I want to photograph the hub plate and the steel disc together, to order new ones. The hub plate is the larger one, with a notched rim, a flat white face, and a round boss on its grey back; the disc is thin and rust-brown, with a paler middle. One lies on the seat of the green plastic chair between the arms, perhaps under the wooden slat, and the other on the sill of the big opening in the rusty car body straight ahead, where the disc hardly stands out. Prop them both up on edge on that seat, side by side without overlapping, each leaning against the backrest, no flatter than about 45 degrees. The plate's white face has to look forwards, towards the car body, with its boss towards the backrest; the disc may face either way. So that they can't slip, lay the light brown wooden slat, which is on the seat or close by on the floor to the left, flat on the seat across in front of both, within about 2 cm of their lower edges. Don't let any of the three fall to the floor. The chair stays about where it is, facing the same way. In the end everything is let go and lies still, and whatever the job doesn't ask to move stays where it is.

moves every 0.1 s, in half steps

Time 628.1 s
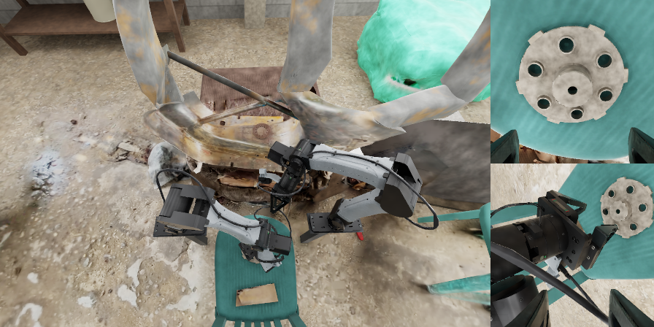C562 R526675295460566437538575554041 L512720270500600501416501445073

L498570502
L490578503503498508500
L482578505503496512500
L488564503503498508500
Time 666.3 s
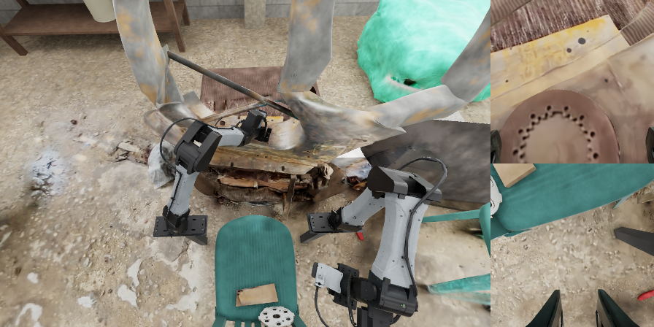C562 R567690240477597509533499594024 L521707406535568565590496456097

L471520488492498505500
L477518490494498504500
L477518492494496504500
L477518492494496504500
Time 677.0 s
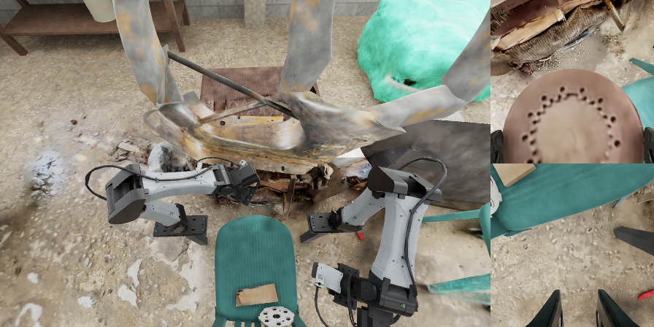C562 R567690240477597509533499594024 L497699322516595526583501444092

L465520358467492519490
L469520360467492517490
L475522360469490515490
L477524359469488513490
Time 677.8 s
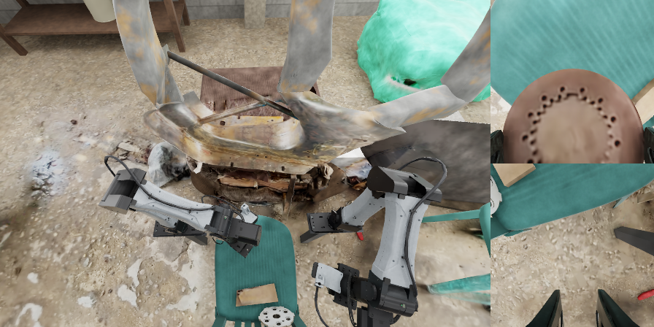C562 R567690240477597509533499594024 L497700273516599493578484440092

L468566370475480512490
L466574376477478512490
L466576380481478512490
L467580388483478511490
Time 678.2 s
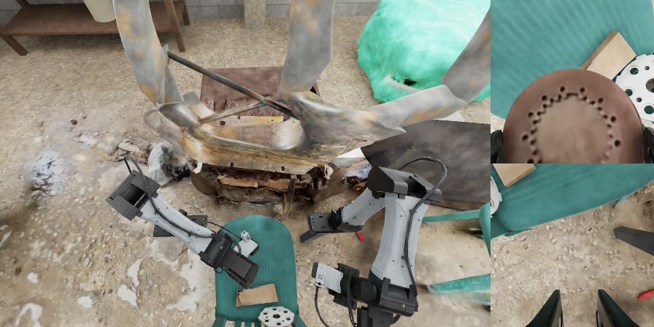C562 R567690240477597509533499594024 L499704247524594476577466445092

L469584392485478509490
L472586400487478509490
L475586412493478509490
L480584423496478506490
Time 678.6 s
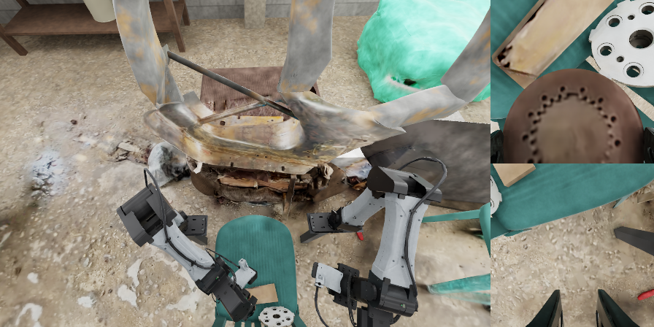C562 R567690240477597509533499594024 L499712221530587461576454455092

L488570449500480504490
L497552468502482502490
L500538496506484504490
L497536510508488505490
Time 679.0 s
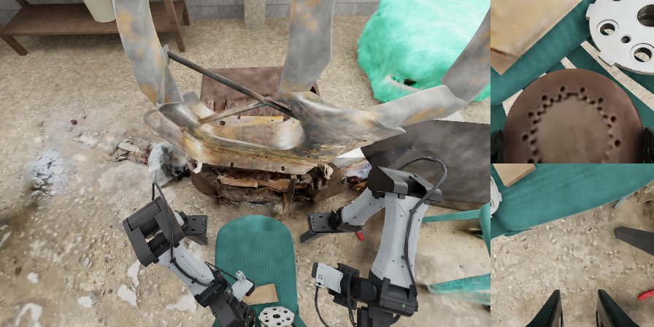C562 R567690240477597509533499594024 L499715213533585459578451461092

L495534516508490505490
L493536517510494505490
L491536517510494505490
L491536517511494507490
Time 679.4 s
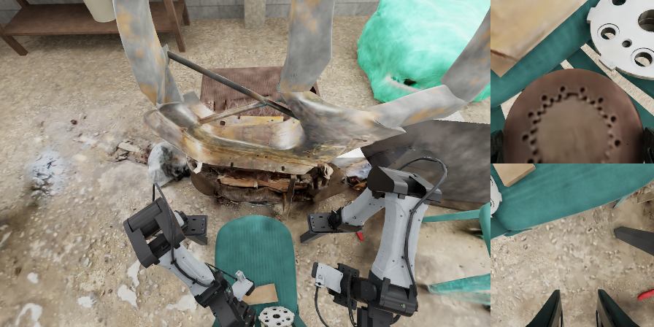C562 R567690240477597509533499594024 L499717213533586460579452462092

L491530515508496505490
L495518510506498504490
L495510508
L494508506
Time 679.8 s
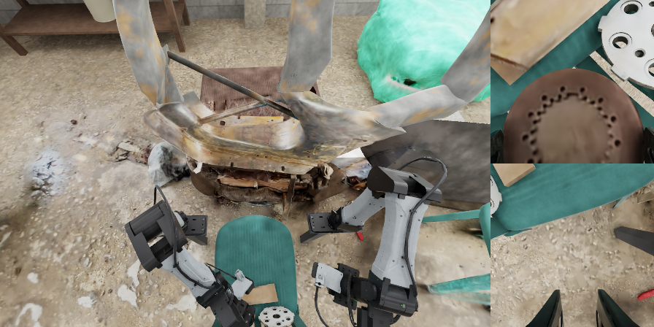C562 R567690240477597509533499594024 L499719214533587463580454462092

L496506504
L496506504
L496504504
L498502502
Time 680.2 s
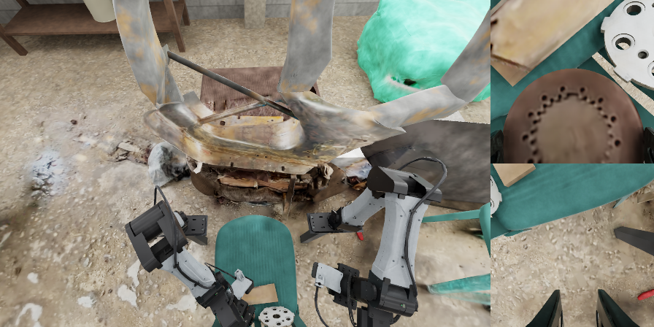C562 R567690240477597509533499594024 L498719215533587464580454462092

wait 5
L499510490
L498518476
L499522468
L509512461
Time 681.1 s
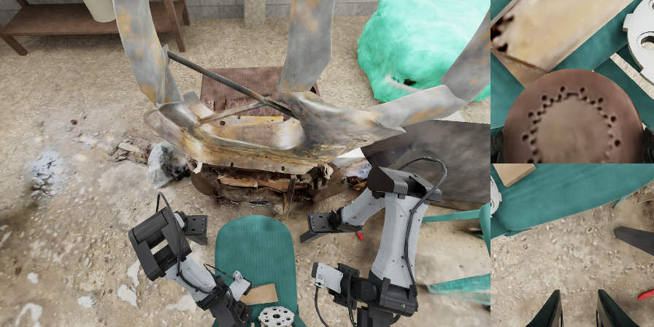C562 R567690240477597509533499594024 L496725214530589466581458459092

L515506467494498494490
L516506475494496494490
L513510483496496496490
L511512487496498496490
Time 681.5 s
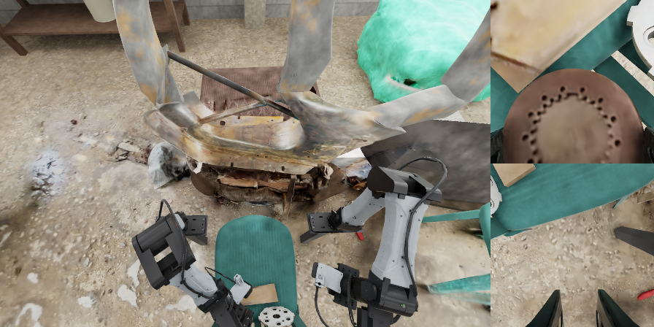C562 R567690240477597509533499594024 L497727211531589465581456460092

L511514489
L509516491
L507512493
L506506496
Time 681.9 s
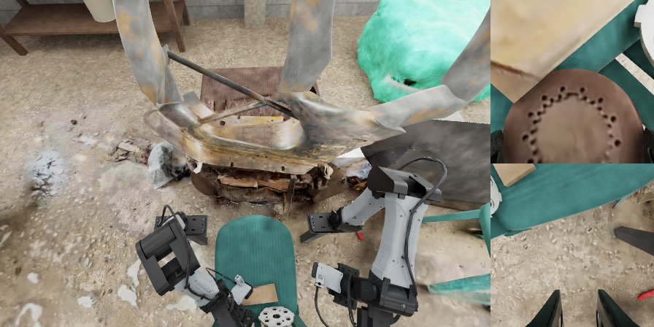C562 R567690240477597509533499594024 L497730211531588464580456461092

L506498496
L506496496
L506496496
L504498498
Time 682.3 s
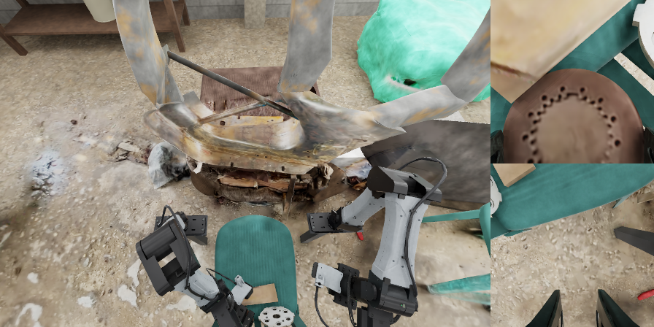C562 R567690240477597509533499594024 L498730210532588464580455461092

L504498498
hold
hold
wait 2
L502500498498498500514
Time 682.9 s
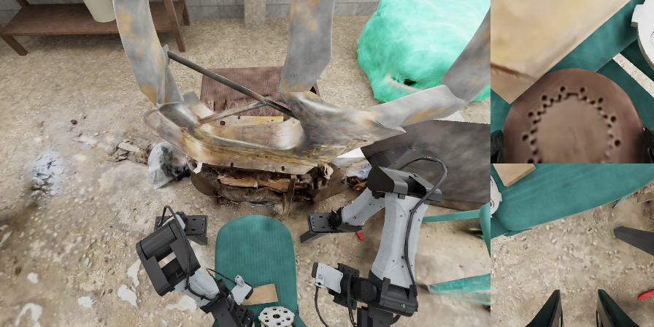C562 R567690240477597509533499594024 L498730210532588464580455461092

L502498498498498500507
L500500500500500500506
L500500502
hold
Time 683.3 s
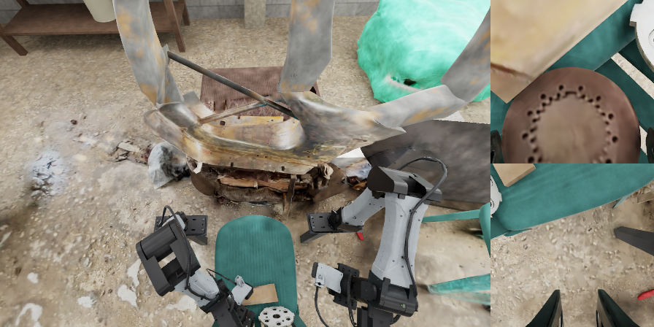C562 R567690240477597509533499594024 L498730210532587464580454462097

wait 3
L493480509
L485462515
L484438531
L485420543494500496500
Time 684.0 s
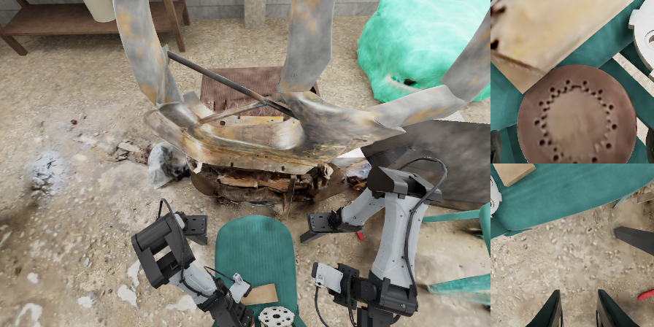C562 R567690240477597509533499594024 L496725213531588465581456461097

L484422580
L490426605
L489428619
L487428615496506498500
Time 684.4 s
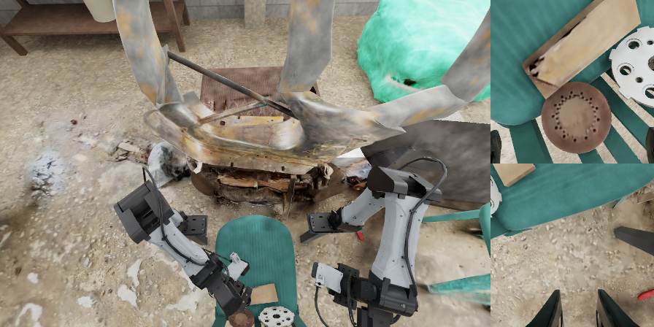C562 R567690240477597509533499594024 L495712231533589467582456464097

L485430612494510498500
L485434610494512498500
L484440602494514498500
L481444592494516496500
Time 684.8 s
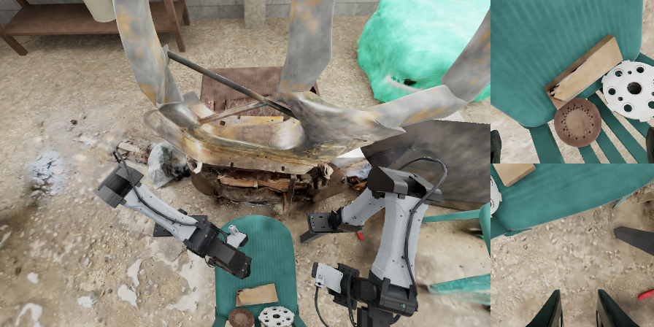C562 R567690240477597509533499594024 L495701252533589468584457467097

L483458562494518496500
L491466535494518494500
L497476508494516494500
L502478496493512493500
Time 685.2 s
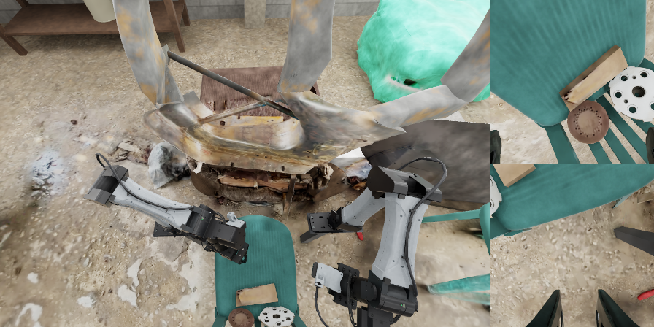C562 R567690240477597509533499594024 L493698260530589467583458463097

L503480490493510493500
L503482492494506494500
L503484492494504494500
L503484492494504494500
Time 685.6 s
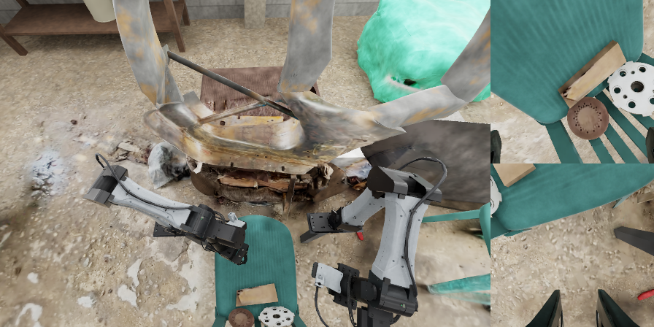C562 R567690240477597509533499594024 L493697260531589465582457462097

L504486494494502496500
L504492496
L502496498
hold
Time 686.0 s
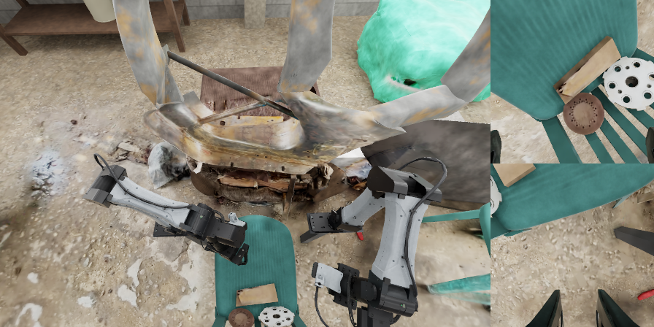C562 R567690240477597509533499594024 L493696259531587463581455462097

hold
hold
hold
hold
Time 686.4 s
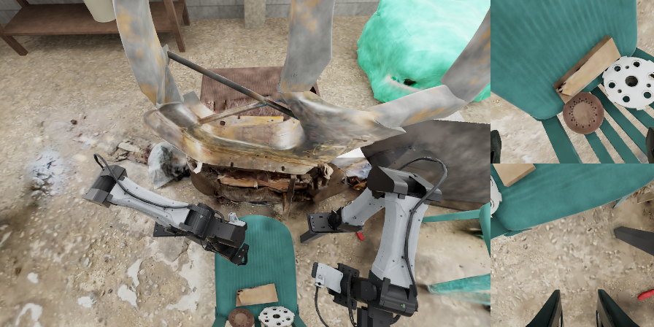C562 R567690240477597509533499594024 L493696259531587463581455462097

hold
hold
hold
hold
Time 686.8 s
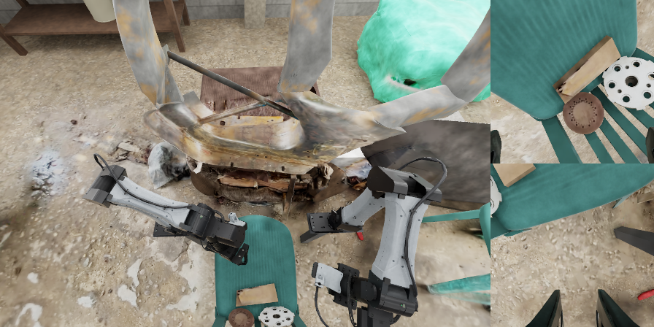C562 R567690240477597509533499594024 L493696259531587463581455462097

hold
hold
hold
hold
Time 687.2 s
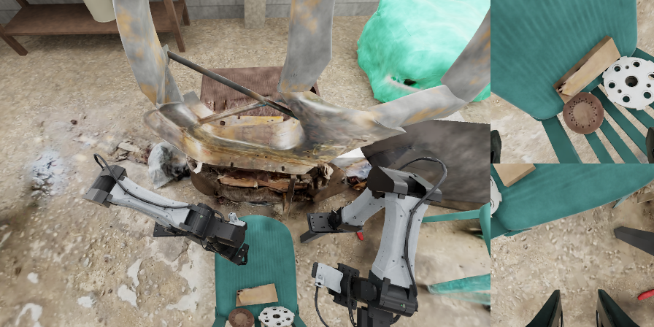C562 R567690240477597509533499594024 L493696259531587463581455462097

done
